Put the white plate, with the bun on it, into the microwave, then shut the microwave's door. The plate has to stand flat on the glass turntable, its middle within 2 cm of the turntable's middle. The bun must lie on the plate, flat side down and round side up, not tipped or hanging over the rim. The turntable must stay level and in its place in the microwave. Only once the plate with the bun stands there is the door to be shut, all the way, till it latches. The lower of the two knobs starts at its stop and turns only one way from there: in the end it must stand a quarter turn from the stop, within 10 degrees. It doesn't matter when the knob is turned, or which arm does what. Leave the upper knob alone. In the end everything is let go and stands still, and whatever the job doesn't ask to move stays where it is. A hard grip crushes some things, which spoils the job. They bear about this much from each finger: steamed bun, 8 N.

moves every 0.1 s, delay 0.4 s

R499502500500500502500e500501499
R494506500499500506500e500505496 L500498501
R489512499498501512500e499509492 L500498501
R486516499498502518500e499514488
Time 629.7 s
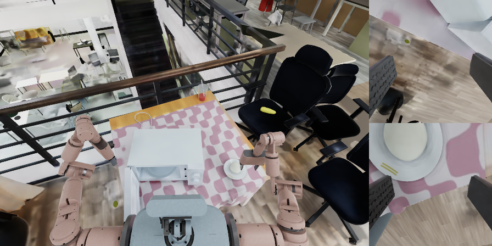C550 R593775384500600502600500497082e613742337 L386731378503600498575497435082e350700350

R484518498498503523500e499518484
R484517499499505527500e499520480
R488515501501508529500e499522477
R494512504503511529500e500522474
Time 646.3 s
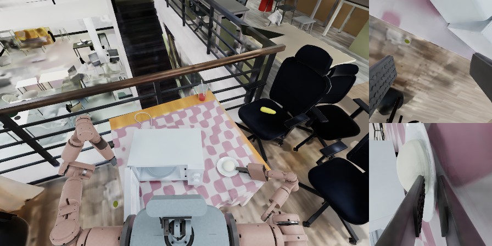C550 R582798394422549539543587478009e602767309 L386731378503600498575497434082e350700350

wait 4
R501496500501500502495
R501491499502500504495
R502490499502500504495
R502490500503500504495
R502490500503500505495
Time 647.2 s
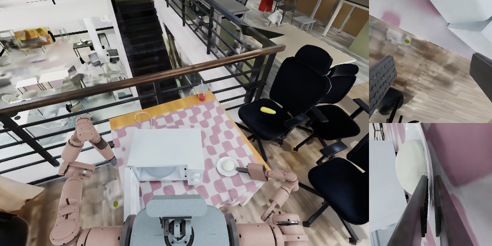C550 R582798394422548539543588478005e602767310 L386731378503600498575497434082e350700350

R502490500502500505495
R502494500
R501498500
hold
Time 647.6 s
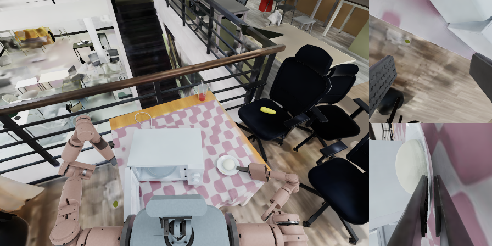C550 R582794394419542540537591481005e602767310 L386731378503600498575497434082e350700350

hold
R497497496501499499495e500502496
R486494482503493497495e504504486
R469490461504484495495e510507475
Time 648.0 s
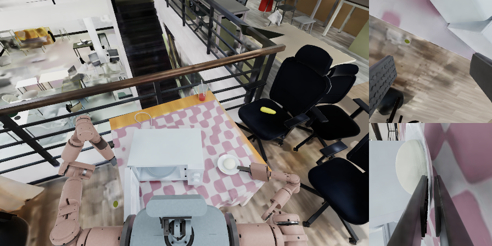C550 R582792394417539541534592482005e603766310 L386731378503600498575497434082e350700350

R453487438504476495495e516507464
R441486414504470498495e519506457
R436485391502465501495e520504453
R441482378498464504495e520500455
R454479379496466506495e519498460
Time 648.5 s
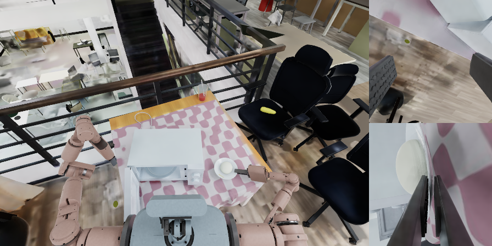C550 R573788383413540529540591493005e605768303 L386731378503600498575497434082e350700350

R470480398496472506495e515496468
R486486435497483504495e509497480
R496495475499494501495e504499492
R499499495
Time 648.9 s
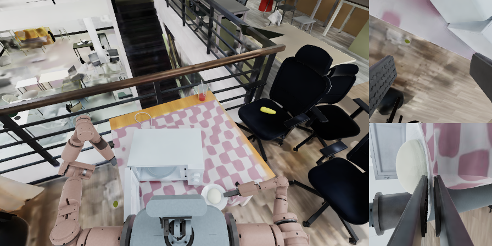C550 R550781344408538491537592512005e613769287 L386731378503600498575497434082e350700350

hold
hold
hold
R498501502e500500501
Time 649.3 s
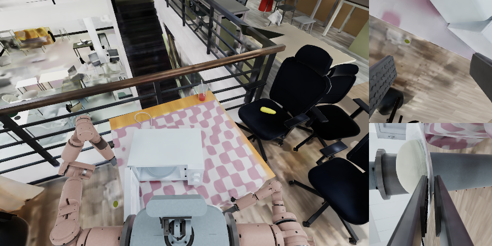C550 R543775315412532464527595517005e617768278 L386731378503600498575497434082e350700350

R492502507498502500495e499500503
R483504512497504498495e498500505
R475505518497505497495e497500509
R469506523497506496495e497500513
R463508526497507496495e496499515
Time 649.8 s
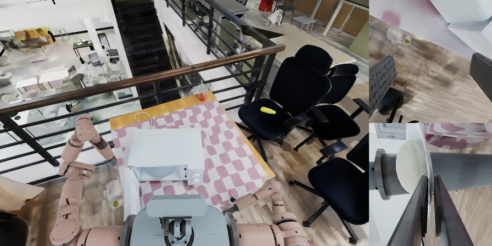C550 R542776315412532465528595516005e617768278 L386731378503600498575497434082e350700350

R458508527497508496495e496499517
R455508528497509495495e496498518
R453508527498509495495e496497520
R452506526500509496495e496497521
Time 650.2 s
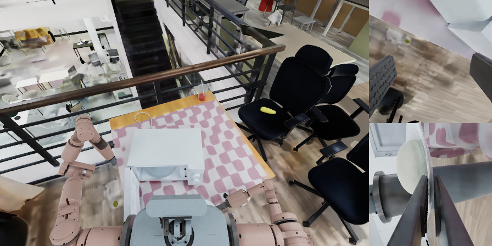C550 R530779323411535471534594508005e616768282 L386731378503600498575497434082e350700350

R452504523501509497495e497496521
R454502520501509498495e498495521
R456499517502509499495e498494522
R458496513503508500495e499493521
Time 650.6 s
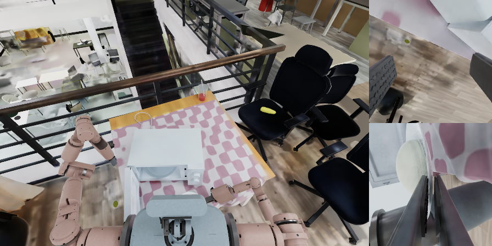C550 R514782334410540480541591499005e614768288 L386731378503600498575497434082e350700350

R462493508504507501495e499493521
R466490504505506502495e499493519
R470489501505504503495e500493518
R475488498504503504495e500493516
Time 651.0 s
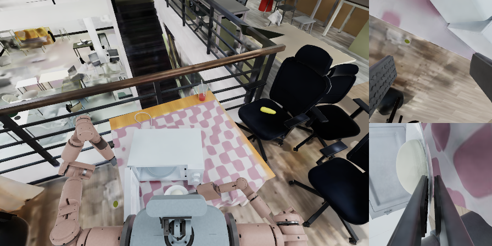C550 R492784344410543496543590492005e613765298 L386731378503600498575497434082e350700350

R480489497503503504495e501494514
R484490496503502503495e500495511
R489492496503500503495e500496509
R493495498e500497505
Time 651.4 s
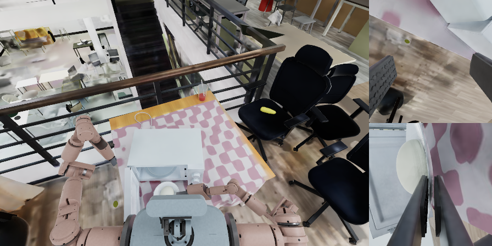C550 R479780345409540505540591493005e613763305 L386731378503600498575497434082e350700350

R497498499e500499502
hold
hold
hold
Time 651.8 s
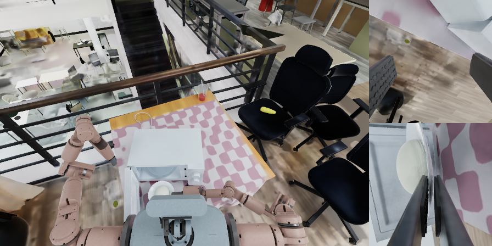C550 R472776344407535509535594496005e613761309 L386731378503600498575497434082e350700350

hold
R499500502e499501499
R497501504500502500495e496503498
R494503508500504500495e492505496
R491505511502505499495e487507495
R488505515502506499495e483508494
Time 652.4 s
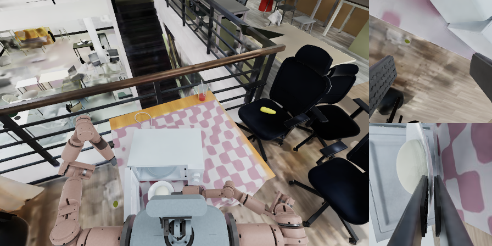C550 R471776344407535509535594496005e613761310 L386731378503600498575497434082e350700350

R486505518501507500495e479509492
R484505521501509500495e476510490
R483506523501510500495e472511488
R483505526502511500495e470510487
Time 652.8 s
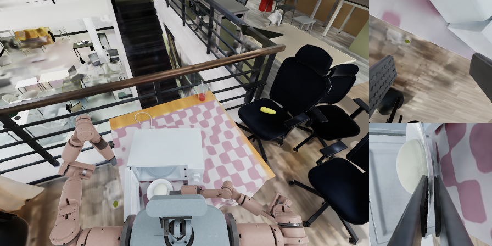C550 R469778348408536515535593495005e609763308 L386731378503600498575497434082e350700350

R484505527501513500495e468509486
R485504528501513500495e465508484
R487503529501513500495e464507483
R489503530500514501495e463505482
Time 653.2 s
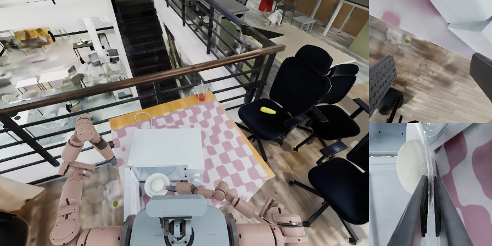C550 R462781357411536529535593492005e598767304 L386731378503600498575497434082e350700350

R491502528500515501495e462503481
R493502527499515501495e462501481
R495502525499514500495e463499482
R497502523499514500495e463497482
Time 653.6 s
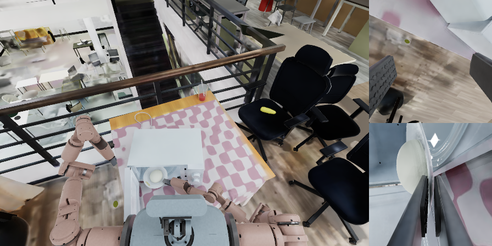C550 R457783370419536546533593486005e584770298 L386731378503600498575497434082e350700350

R499502521499513500495e465495482
R500502519499512500495e467494484
R501502516499512500495e470493485
R502502513499511500495e472492486
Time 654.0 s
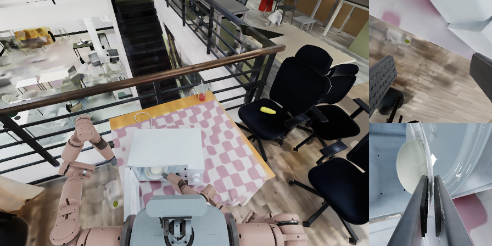C550 R455784382431536563528593477005e569770290 L386731378503600498575497434082e350700350

R503502511499509500495e475492487
R503502509499508500495e478492489
R503502507499507500495e482492491
R502501505499505500495e486494494
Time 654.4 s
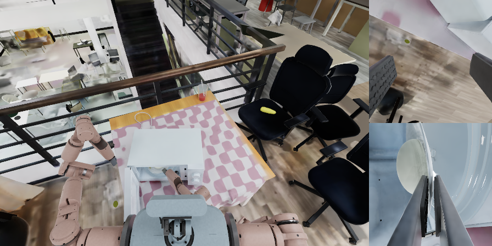C550 R455785389442537573524593472005e557768284 L386731378503600498575497434082e350700350

R501501503499503500495e490495496
R501500502e494497497
Re497499499
hold
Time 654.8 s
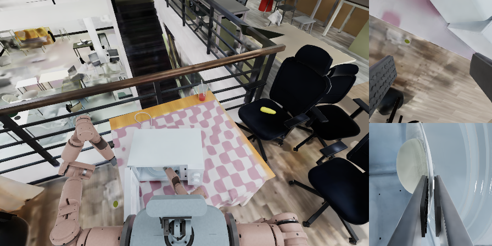C550 R457786393452538579520592467005e547764279 L386731378503600498575497434082e350700350

hold
hold
hold
R500501500 L500500500501518500460
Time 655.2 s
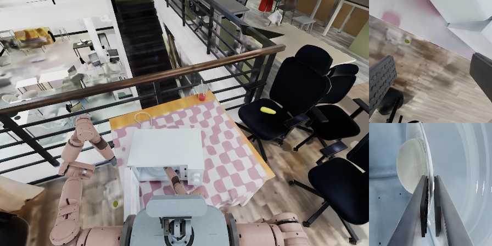C550 R457787394454539580519592466005e545763278 L386731378503600498575497434082e350700350

R500502499 L500500500501535500460
R500502499500501501495 L500500500501529499460e487488495
R500502500e508503509 L500500500501530499460e485486494
R499503500e512505514 L498500500501538500472
R500501501 L499500500501529500489
R500502500 L500500500501529500500
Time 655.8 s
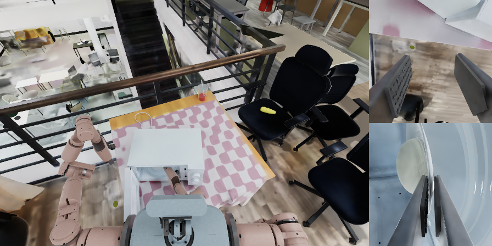C550 R457787394454539580519592466005e545763278 L386731378503600499550497414037e349700350

R500503500 L500499500501537500500e494492498
R500502500e509503511 L500500500500529500500e493491497
R500502500e511504513 L499500500501529500500
R501502501 L500500500501537499500
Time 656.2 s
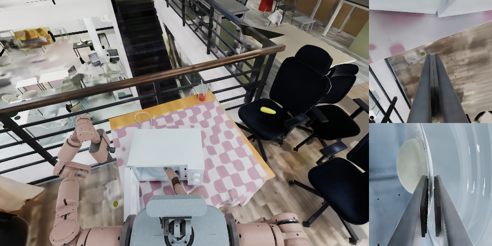C550 R458788394454539580518592466005e548765281 L386731378503600498502498400000e346697349

R501502500 L500500500501530499500
L500500500500512500500
Re504501506
Re504501506
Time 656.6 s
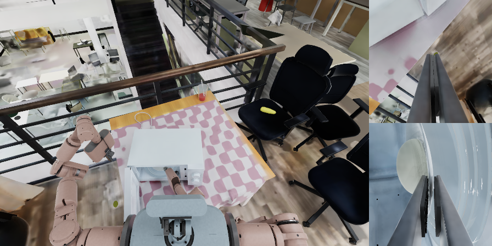C550 R457789394455539580517592466005e550765284 L386731378503600498451500413000e344695348

hold
hold
hold
R500499500499500501514
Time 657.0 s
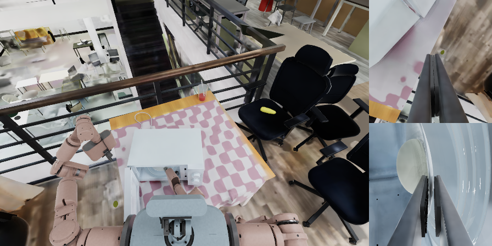C550 R457789394454538580517592466005e551765284 L386731378503600498436500423000e344695348

R500498500499500501508
hold
Re504501506
Re504501506
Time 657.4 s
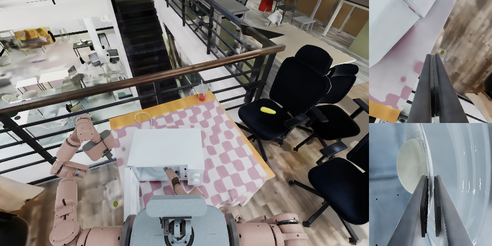C550 R457789394454538580517592466009e551766285 L386731378503600498436500423000e344695348

hold
hold
hold
R500499499502499497500e504501503
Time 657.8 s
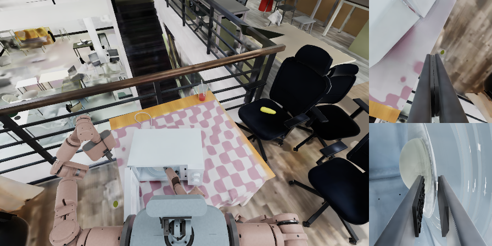C550 R457788394454538580516592465013e552766286 L386731378503600498436500423000e344695348

R503497494508495490500e512504504
R506496488516489481500e524507505
R509496482523485473500e535509508
R513497475529483467500e545509512
